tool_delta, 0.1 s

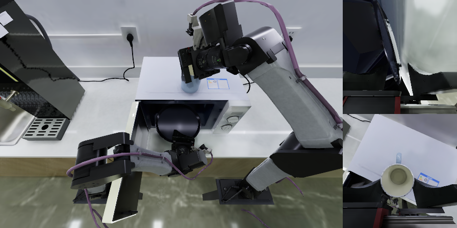R 78 322 396, -34 63 70, 90 1 43, 79. L 24 616 278, 12 41 90, -1 91 -41, 59. Camera 668, 0 83 56, 100 0 0

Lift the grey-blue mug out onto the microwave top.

R500500500500500500459 L494500501504496505501
